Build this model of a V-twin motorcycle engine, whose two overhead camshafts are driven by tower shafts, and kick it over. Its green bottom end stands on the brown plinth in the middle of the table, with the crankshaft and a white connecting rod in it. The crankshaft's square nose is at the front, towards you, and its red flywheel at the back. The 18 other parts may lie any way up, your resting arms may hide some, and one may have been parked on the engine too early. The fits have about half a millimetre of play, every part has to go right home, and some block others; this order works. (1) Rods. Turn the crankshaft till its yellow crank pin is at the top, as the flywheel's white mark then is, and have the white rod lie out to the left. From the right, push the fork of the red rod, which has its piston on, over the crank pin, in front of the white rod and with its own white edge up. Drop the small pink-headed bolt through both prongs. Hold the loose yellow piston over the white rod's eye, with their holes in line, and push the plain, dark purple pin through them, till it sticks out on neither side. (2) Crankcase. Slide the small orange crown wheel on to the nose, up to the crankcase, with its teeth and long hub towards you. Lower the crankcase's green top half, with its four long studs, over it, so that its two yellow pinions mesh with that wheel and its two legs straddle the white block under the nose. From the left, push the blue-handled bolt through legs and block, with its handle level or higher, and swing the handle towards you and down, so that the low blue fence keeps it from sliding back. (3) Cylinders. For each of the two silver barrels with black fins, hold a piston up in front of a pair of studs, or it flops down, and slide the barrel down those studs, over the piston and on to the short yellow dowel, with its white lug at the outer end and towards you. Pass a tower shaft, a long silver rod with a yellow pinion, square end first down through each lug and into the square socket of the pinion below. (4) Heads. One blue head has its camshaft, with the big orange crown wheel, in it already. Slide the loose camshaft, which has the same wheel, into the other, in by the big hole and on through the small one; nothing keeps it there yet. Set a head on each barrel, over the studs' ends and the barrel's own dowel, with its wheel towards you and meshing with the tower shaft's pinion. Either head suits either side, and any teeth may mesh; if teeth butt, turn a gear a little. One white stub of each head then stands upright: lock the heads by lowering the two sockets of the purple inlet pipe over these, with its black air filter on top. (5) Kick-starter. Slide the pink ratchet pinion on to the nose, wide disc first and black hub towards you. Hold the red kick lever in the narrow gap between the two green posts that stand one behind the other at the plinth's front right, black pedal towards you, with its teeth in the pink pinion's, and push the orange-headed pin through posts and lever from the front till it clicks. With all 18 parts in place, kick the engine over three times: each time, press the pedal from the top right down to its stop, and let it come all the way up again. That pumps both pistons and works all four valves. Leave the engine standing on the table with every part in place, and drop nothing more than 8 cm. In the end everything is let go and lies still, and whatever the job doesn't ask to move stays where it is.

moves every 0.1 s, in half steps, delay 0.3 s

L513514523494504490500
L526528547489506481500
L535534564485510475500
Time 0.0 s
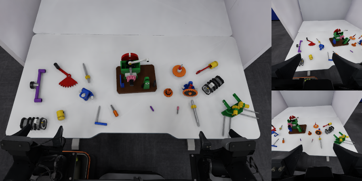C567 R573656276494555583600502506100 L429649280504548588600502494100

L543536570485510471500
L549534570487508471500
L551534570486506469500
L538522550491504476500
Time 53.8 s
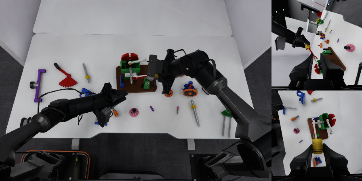C567 R528659336469590531510470595032 L495659312588530538480594470022

R534498550510486500490 L521460567511482487500
R534498548510484500490 L519468567510478490500
R541500552512484499490 L522472573510476490500
R549498562514480499490 L524470585510472490500
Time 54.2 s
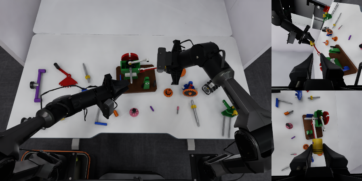C567 R536658346467588535503464593032 L498653322586520547492596475022

R536500546510486500490 L517474565508478492500
R536500546510486500490 L517482563504476494510
R542500548510484500490 L519490567502472494510
R551500558514480499490 L524494577502468494505
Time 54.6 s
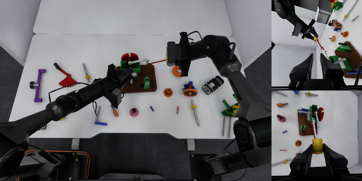C567 R544657355464585538495457590032 L501650333580514558500597477022

R540502542510486500490 L517494559502476494500
R521504525506490502490 L519506559498472496500
R507504512502494502490 L525518563494468498500
R500504508 L527522559492470498500
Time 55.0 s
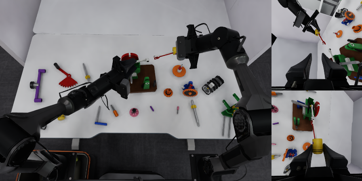C567 R552656364462583542487451586032 L505651343571512570506597477031

R498504504 L528536551488470501500
R498504502 L530546543484470501500
R496506500 L532548535484474503500
R496506500 L527546521484480503500
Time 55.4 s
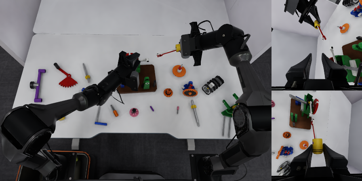C567 R553656365461582542485449585032 L509656352559515579510596474031

R496506498 L525538511486486503500
R496506498 L524530505488490503500
R496504500 L522520503490492502500
R498504500 L520514501492494500500
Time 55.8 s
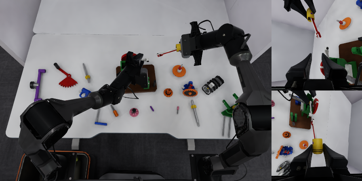C567 R553656365461582542485449585032 L512666356547524585511594467031

L518510501494496500500
L518508499494496500500
L518508499
L518506499496498500500
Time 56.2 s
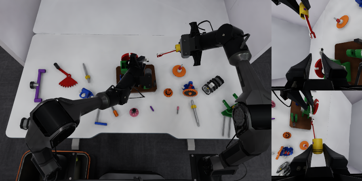C567 R552657365460582541485450585032 L514671357543530585512592462031

L516506501496498500500
L516498501
L512494499
L512492499
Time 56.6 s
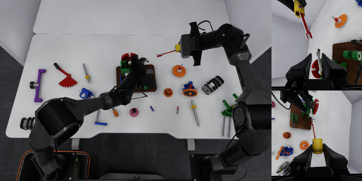C567 R552656365460582541485450585032 L515673357540533586511591460031

L512490499
L512490499
L512490499
L510490498
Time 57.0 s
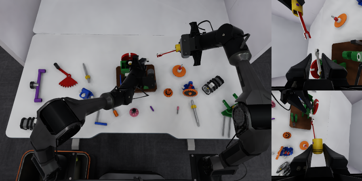C567 R552656365460582541485450585032 L516674357540533586512591459031

L506494498
hold
hold
hold
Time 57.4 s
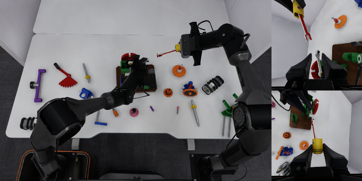C567 R552656365460582541485450585032 L517673357541533585512591459031

L507502512
L511506523
L514512533
L512520535
L503514528496496496493
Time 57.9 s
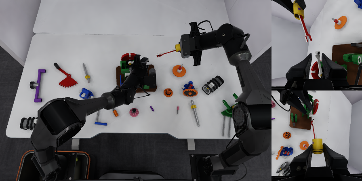C567 R552656365460582541485450585032 L519673358541532585512591460031

L497504520494496492493
L493496512493494488500
L490494508493494486500
L488492507493492484500
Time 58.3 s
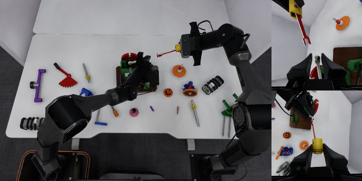C567 R552656365460582541485450585032 L521675361542533585513590458025

L488490507493492484500
L484482505489490477500
L480474505484488469500
L476470503482484461500
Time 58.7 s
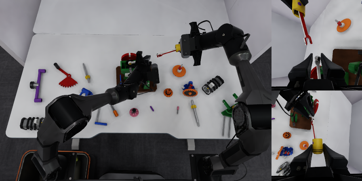C567 R552656365460582541485450585032 L521674362541533585520587456025

L472472503480482457500
L468478502478482457500
L468482502478484457500
L466486500478484459500
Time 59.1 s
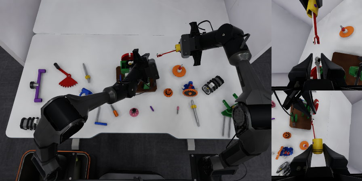C567 R552656365460582541485450585032 L520669362542532585540578451025

L466486500478486459500
L466486500478486459500
L468486500480486459500
L466488500480486461500
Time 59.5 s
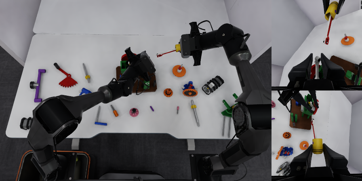C567 R552656365460582541485450585032 L516665362542533585561559447025

L466490500480488461500
L464492498478488461500
L464492498478488459500
L464496498478488461500
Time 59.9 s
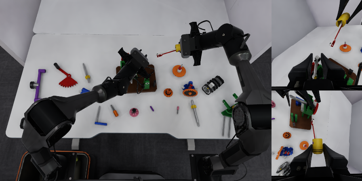C567 R552656365460582541485450585032 L512662362543532584577536447025

L464496498480490461500
L462498498480490459500
L460498498478490457500
L460500498478488457500
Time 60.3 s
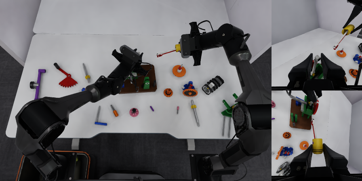C567 R552656365460582541485450585032 L508660362545532583586511450025

L460500498478490457500
L460500498478490459500
L460500498478490459500
L460502498480492457500
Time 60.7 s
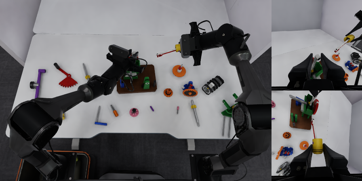C567 R552656365460582541485450585032 L502660362547532582588483455025

L460504498480492455500
R474514497 L460506498480494455500
R448526497 L462508496478494457500
R426536496 L464510496478496457500
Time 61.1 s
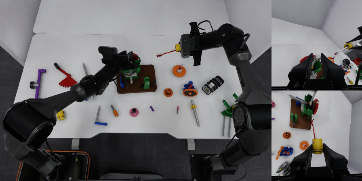C567 R552656365460582541485450585032 L496661362550532580584458465025

R418542496 L464512494478496455500
R426544498 L464516494478498455500
R436542499 L468520494478500457500
R462530500 L480518493485502471500
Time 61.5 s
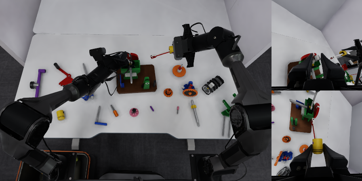C567 R542660364459581541485450585032 L490663362554530579572435476025

R470524501 L480526493483502471500
R472524501 L478532493478502469500
R480520501 L482528491483502475500
R482518499 L484530491483504477500
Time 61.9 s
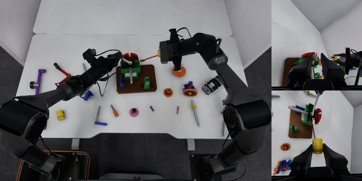C567 R534664364459582541485450585032 L485664363558527577557420484025

R488516501 L486528491485504477500
R490516500 L488530491485506477500
R492514500 L492526490489504485500
R490514500 L495524488489506486500
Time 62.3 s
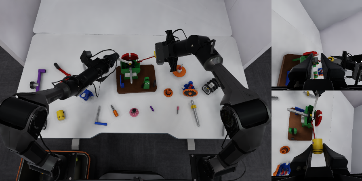C567 R530666364459582541485450585032 L482668363562525574545411493025

R486516501 L493522488491504486500
R486516501 L495520488491504486500
R488514501 L495524488489506486500
R492512500 L496524490489506486500
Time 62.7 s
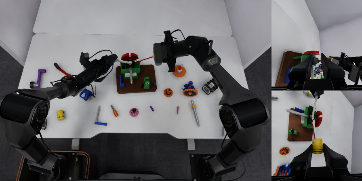C567 R529667364459582541485450585032 L480670363565524572536407498025

R496512500 L497520488492506490500
R498510502 L500512490496504494500
R500510500 L500506492
R500510500 L500504492
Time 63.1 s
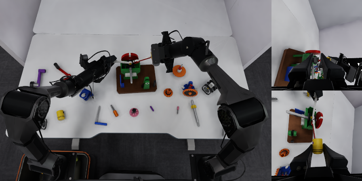C567 R527668364459582541485450585032 L479673363567523570530405503025

R500508500 L500506492
R500506500 L500506492
R500504500 L500506492
L502506492
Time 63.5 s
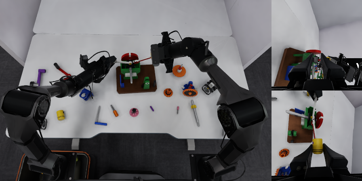C567 R527668364460582541485450585032 L479673363568523570529404503025

L500504496
hold
hold
hold
